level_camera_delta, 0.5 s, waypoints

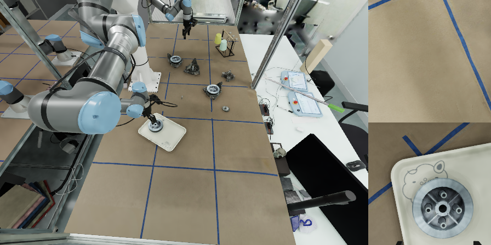R -238 898 637, 0 100 0, 72 0 -69, 88. L 32 834 1649, 0 100 0, -45 0 -89, 87. Camera 1004, 1 82 57, 100 -1 0

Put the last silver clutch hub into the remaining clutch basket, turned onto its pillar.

R533561514500500500500 L500499501500500500501
